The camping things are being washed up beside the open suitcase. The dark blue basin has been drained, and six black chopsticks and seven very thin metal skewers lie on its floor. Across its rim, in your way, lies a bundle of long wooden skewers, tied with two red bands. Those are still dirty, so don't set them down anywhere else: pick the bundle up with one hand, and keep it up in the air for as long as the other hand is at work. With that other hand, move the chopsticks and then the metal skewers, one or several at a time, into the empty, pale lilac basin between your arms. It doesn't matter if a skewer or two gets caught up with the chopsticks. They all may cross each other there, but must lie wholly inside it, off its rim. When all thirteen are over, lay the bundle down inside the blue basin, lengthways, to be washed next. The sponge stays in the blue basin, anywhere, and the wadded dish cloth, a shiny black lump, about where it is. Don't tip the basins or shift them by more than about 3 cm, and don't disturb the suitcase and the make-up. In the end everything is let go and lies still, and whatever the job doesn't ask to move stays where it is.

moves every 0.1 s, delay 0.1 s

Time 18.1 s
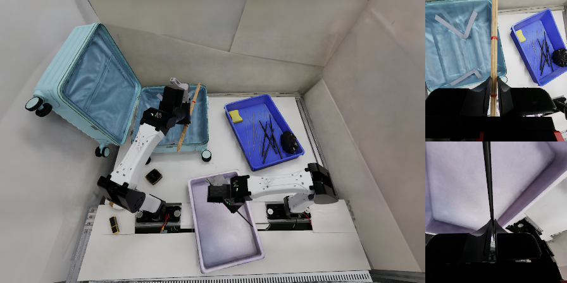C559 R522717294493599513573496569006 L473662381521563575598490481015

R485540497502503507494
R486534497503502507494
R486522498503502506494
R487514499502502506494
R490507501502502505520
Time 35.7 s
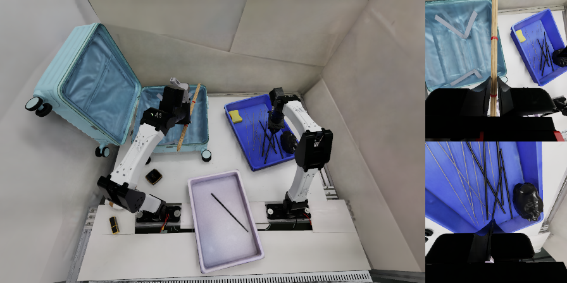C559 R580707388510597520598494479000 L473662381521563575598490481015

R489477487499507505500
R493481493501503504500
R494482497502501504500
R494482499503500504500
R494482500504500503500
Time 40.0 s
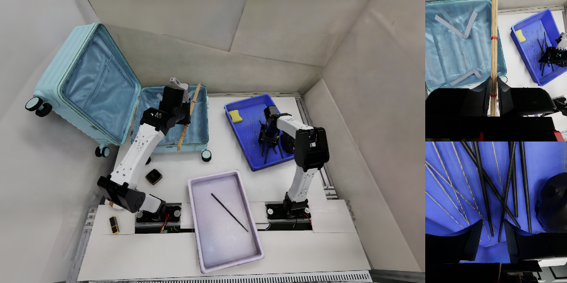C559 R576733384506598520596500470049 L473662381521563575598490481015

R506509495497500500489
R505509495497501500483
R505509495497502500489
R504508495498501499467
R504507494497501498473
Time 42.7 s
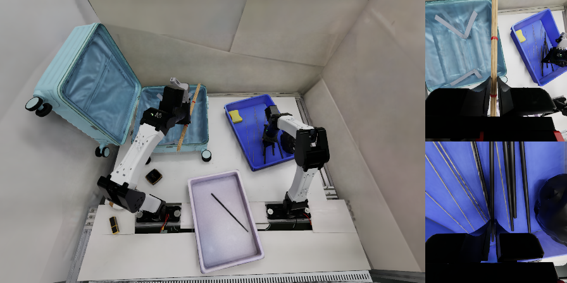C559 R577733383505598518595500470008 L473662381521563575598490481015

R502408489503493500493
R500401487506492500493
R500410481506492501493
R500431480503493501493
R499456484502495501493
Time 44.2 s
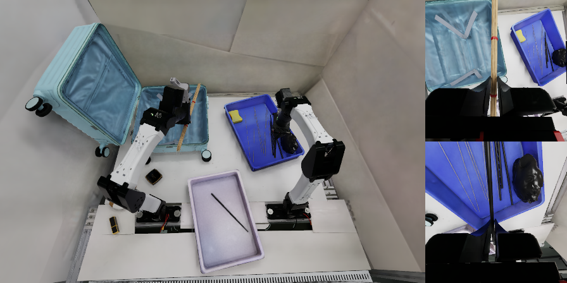C559 R580699376505598519598499478007 L473662381521563575598490481015

R498504501
R498504501
R499504502
R499504501
R499504502
R499503501
R499502501
hold
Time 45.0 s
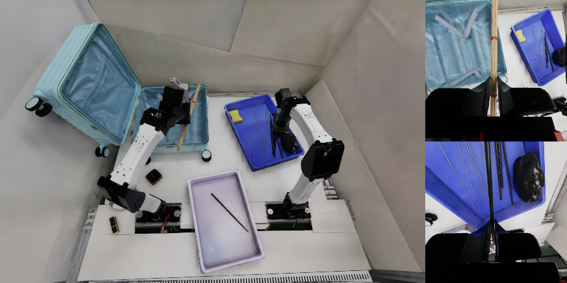C559 R579699376505598518598499478007 L473662381521563575598490481015

hold
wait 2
R488500492501497500493
R475500484501494500493
R458500472500489500493
R449500461501488500493
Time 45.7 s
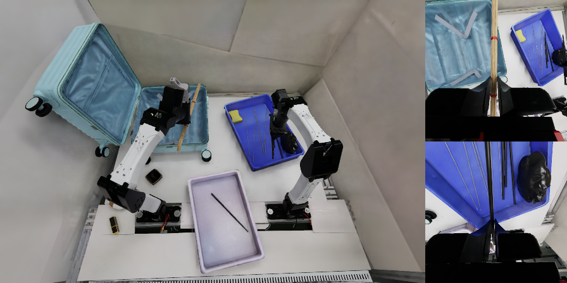C559 R574700374504598518599499484007 L473662381521563575598490481015

R447498457501488501493
R448499456502489500493
R449500458502490500493
R450502458501491499493
R452503457501491499493
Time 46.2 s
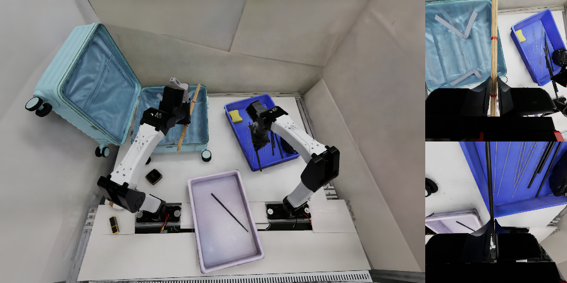C559 R550699358498598518600501509007 L473662381521563575598490481015

R454503456501491499493
R459504452501491498493
R462505450501491498493
R467506447501490498493
R471507445501490497493
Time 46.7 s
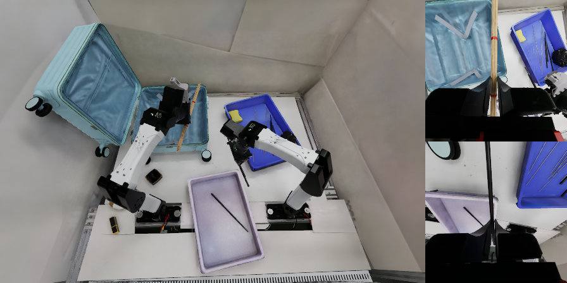C559 R528699339492598517595502531007 L473662381521563575598490481015

R478509442501490497493
R482510440502491497493
R489512438502491497493
R492511438502491498493
R494511438502491498493
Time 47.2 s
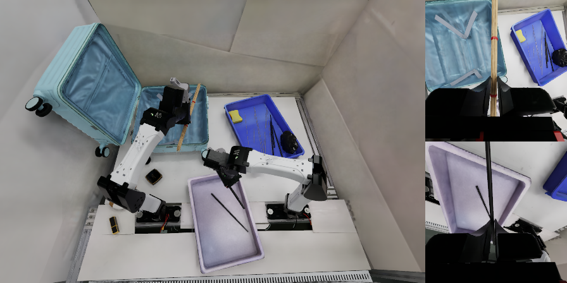C559 R516701312490598515586501552007 L473662381521563575598490481015

R494510439503492499493
R494520443503493500493
R495531447503494499493
R496548462503497498493
R496560474503500498493
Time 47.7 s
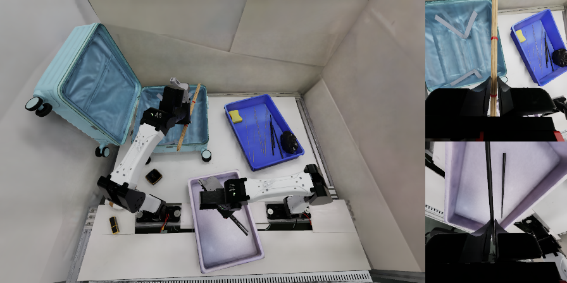C559 R512706285487598512574501568007 L473662381521563575598490481015

R497561489503503500493
R496557496503504502493
R494546501503505503493
R493538501503504504493
R495529502503503503493
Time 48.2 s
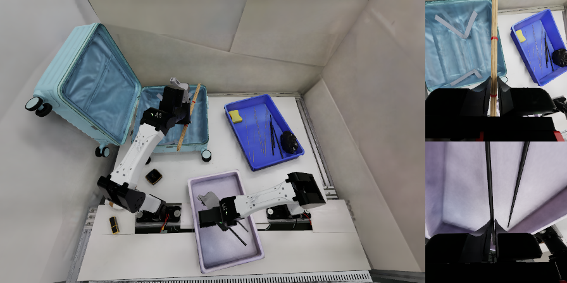C559 R513724279490599512572499569007 L473662381521563575598490481015

R499523503504503502493
R501515505504503501520
R504511506504503500520
R506509507503503499518
R508509507503503498500
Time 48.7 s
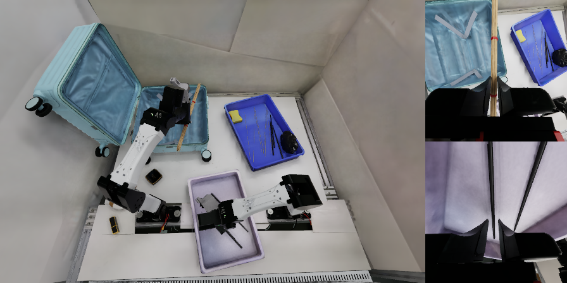C559 R509730278486598512573502569025 L473662381521563575598490481015

R509509507504503498500
R509509507504503498500
R508508507503503498500
R505489506
R502472505
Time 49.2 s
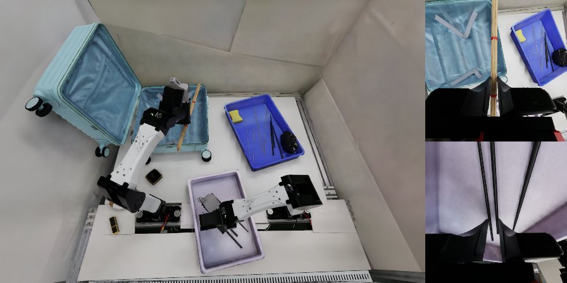C559 R511732279488598515574499567026 L473662381521563575598490481015

R503451510
R503430514
R512427528500503503500
R525434543500505501500
R541457555501507497506
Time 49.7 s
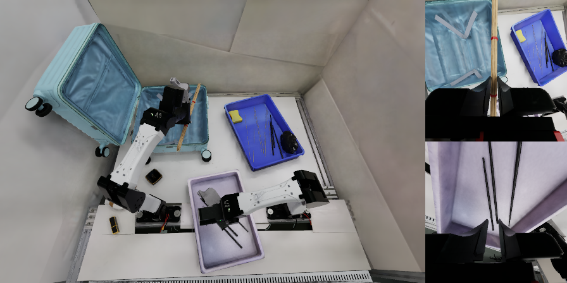C559 R511716283485598515576502564026 L473662381521563575598490481015

R547473559500507496506
R548483558500506496508
R550490557499505496500
R548492555498504497506
R546492553498503498500
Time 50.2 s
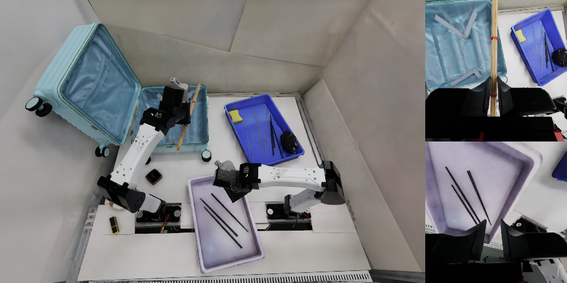C559 R524708305489597519586500551035 L473662381521563575598490481015

R545492551497503499505
R543492550497502500500
R542493550497501500505
R541493549497501501500
R539492549497501501506
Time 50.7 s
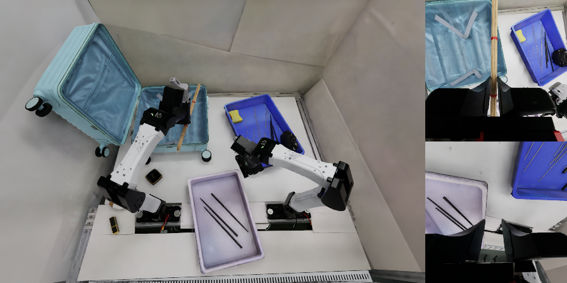C559 R543706331495598521594497535042 L473662381521563575598490481015

R537491551498501502500
R533489555498500503506
R532488557499501504500
R531487558500501504505
R532487558501501504500
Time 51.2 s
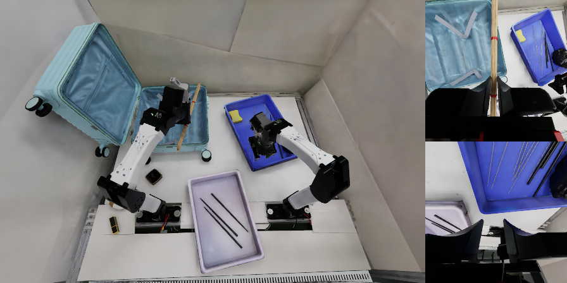C559 R560705353499598518597497522051 L473662381521563575598490481015

R532488557501502504506
R533488557501503504500
R534488557500503504506
R534488557500504503500
R534488555500504503505
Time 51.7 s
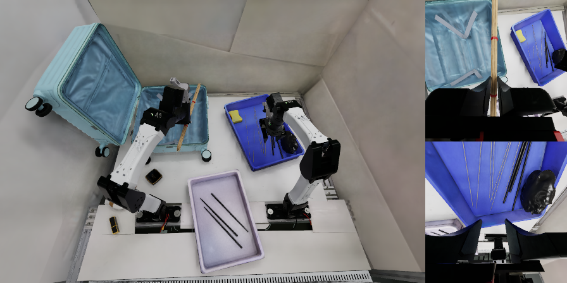C559 R575703377501598519599496510058 L473662381521563575598490481015

R534489552500504503500
R529489543499503504500
R525490535499503504500
R514491517498500504500
R505492504498498504500
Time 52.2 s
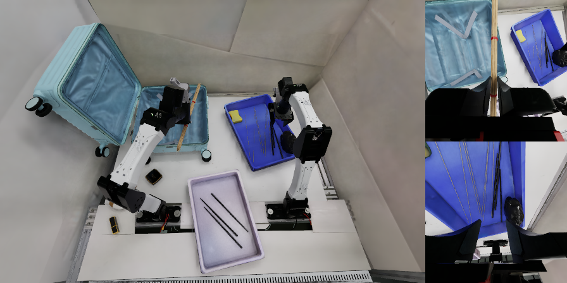C559 R588702398504598520600496500062 L473662381521563575598490481015

R499492496498497504500
R497491497500496504500
R498492500501497504500
R498492501502497504500
R498493501502497503500
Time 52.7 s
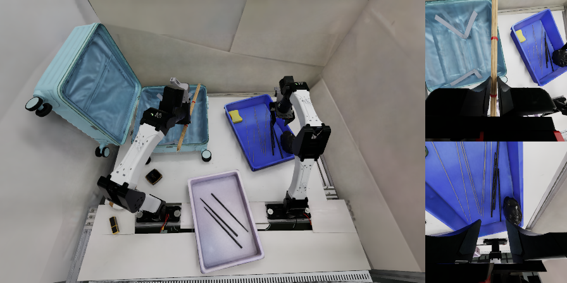C559 R588702398503598517600497500062 L473662381521563575598490481015

R500494501501498502500
R500495501
R501496501
hold
R500503498
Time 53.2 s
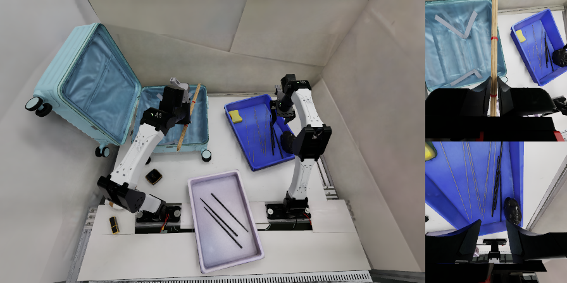C559 R588699399500598519600500503062 L473662381521563575598490481015

R500503499
R500503499
R500503499
R500503499
R500503499
R500503499
R500503499
R500502499
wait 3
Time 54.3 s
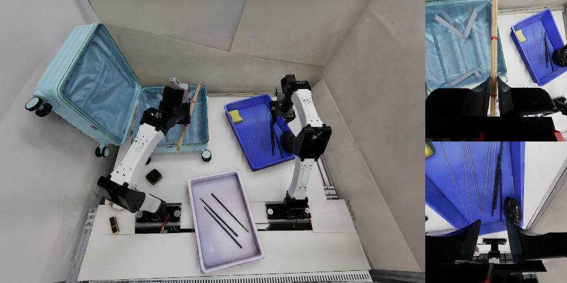C559 R588700398500598518600500503062 L473662381521563575598490481015

hold
R503514504499500500495
R506528507497500500495
R508541509495499500487
R511548512494499500490
R511546513494499500493
R510544513496499500494
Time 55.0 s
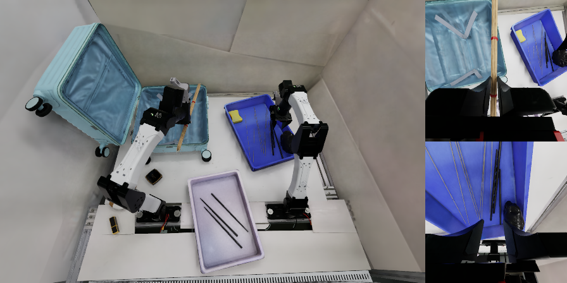C559 R590712399500599511600500502048 L473662381521563575598490481015

R508540511498498500494
R506531510499498500500
R505528508
R503525507
R503523505
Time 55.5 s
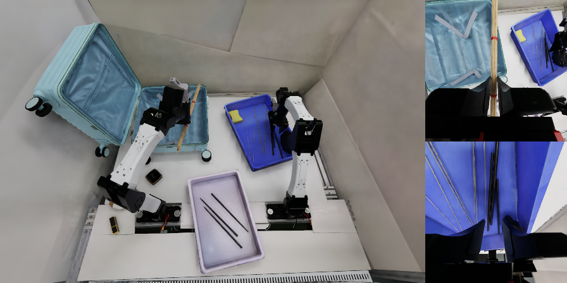C559 R592726401500600506600500503043 L473662381521563575598490481015

R503518504
R503515505
R502513504
R502513503
R502514503
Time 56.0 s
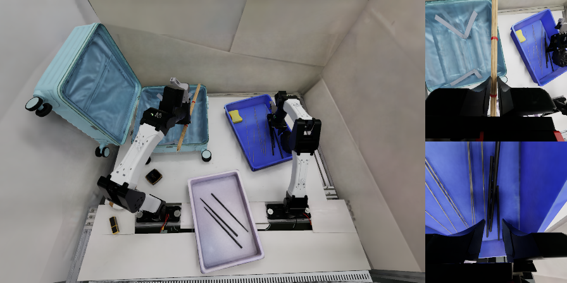C559 R592731402500600507600500504043 L473662381521563575598490481015

R502512502
R502511502
R501511501
R502509501
R502508501
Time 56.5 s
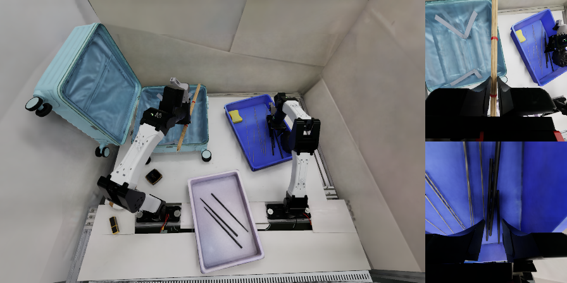C559 R592735402500600507600500504043 L473662381521563575598490481015

R502506501499500500460
R502506501499500500460
R501506501499500501471
R499509499499500501488
R499508499499500501488
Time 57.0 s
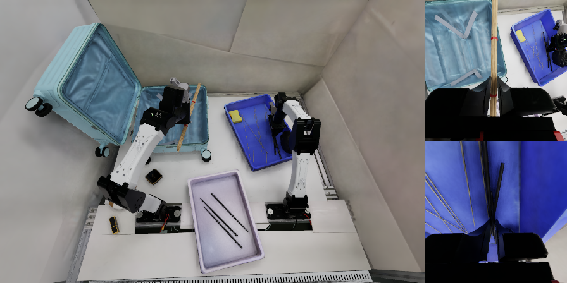C559 R592734403501600508600499504012 L473662381521563575598490481015

R499508499499500501488
R499508499
R499508499
R499508499
R499508499
R499508499
R499508499
R499508499
R499507499
R499508499
R499507499
R499508499
R499508499
R499507499
R499499501
R500478503501498501490
R499449504503496501490
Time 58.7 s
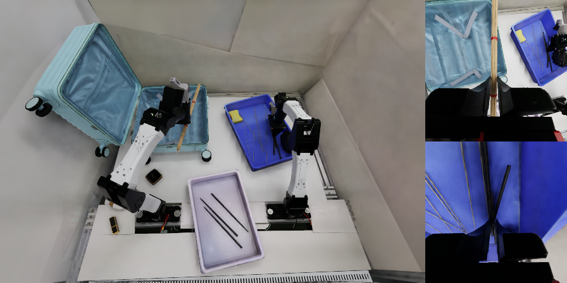C559 R592734403500600508600499504012 L473662381521563575598490481015

R499418502505495501490
R500393496508494500490
R500389486508494500490
R500407476505495500490
R500430476503497500490
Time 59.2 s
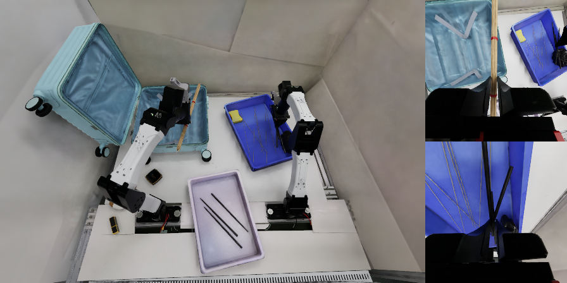C559 R592718407499599513600500508012 L473662381521563575598490481015

R500451480
R501464485
R501467490504499499490
R501467492505499499490
R501467494505499499490
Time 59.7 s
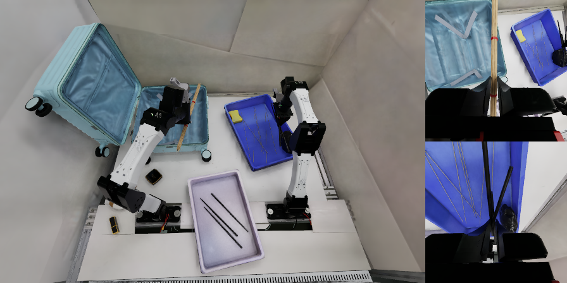C559 R592708402498599511599501510012 L473662381521563575598490481015

R501468495506499499490
R501472498506499499490
R501482498504500499490
R501494500
R501505501
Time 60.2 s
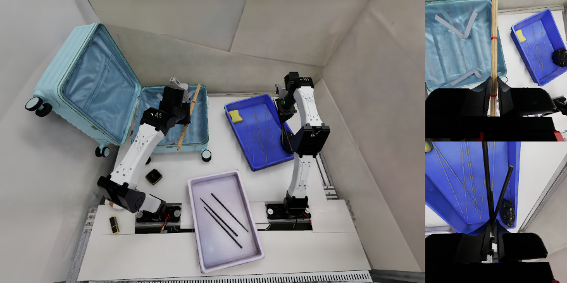C559 R592698400498599517599500511012 L473662381521563575598490481015

R501509502
R501509502
R501508502
R500508502
R500508502
R500507502
R500504502
hold
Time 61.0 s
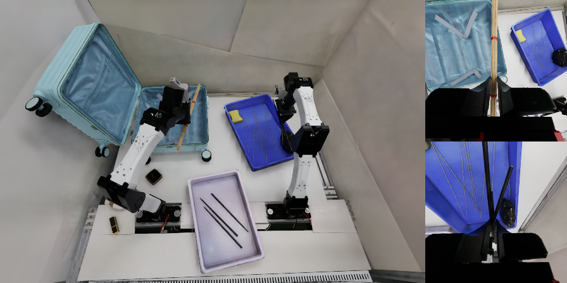C559 R592700400498599515599500511012 L473662381521563575598490481015

hold
R500498501
R500498501
R500498501
R500499501
R500498501
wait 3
R488499490500498500490
R477499480500496500490
